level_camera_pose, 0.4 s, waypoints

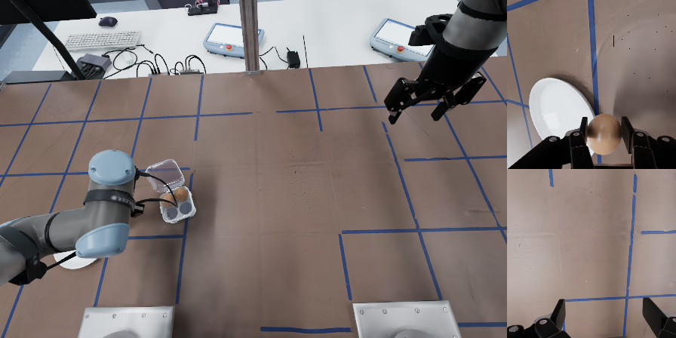R 333 404 296, 6 99 -14, 100 -6 1, 88. L -447 625 140, -50 86 -11, 87 50 -3, 41. Camera 694, -5 91 42, 100 5 0
R583601324506599486600494501088 L388656285450586489587550497041

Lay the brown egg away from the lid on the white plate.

L369655273469581451592514464032
